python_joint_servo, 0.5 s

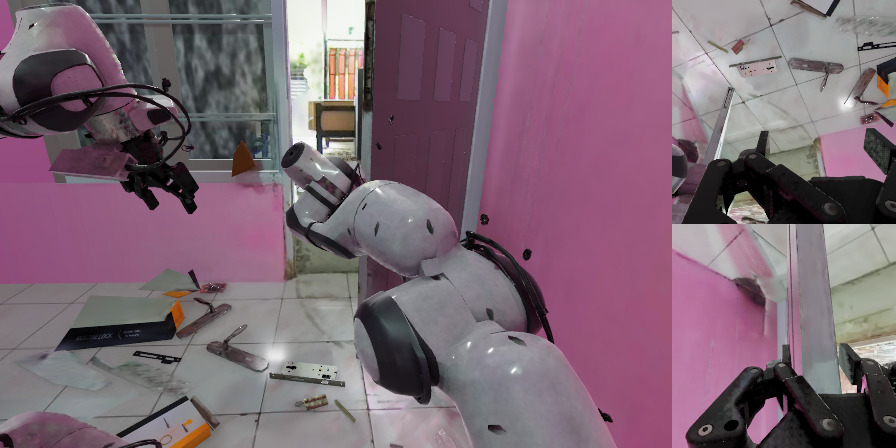R joints 50 34 -17 -59 -39 116 68, 722 99 497, 74 -29 -61, 36 93 -1, 49. L joints -2 -54 9 -123 5 96 4, 321 384 610, 44 0 -90, -1 100 0, 88. Camera -187 -122 798, 90 31 -32, 32 -95 0
right.servo_j([0.876, 0.594, -0.292, -1.029, -0.684, 2.029, 1.181])
right.gripper.move(0.049)
left.servo_j([-0.030, -0.939, 0.166, -2.152, 0.080, 1.679, 0.065])
left.gripper.move(0.088)

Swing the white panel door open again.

right.servo_j([0.877, 0.565, -0.292, -1.072, -0.686, 2.048, 1.183])
right.gripper.move(0.000)
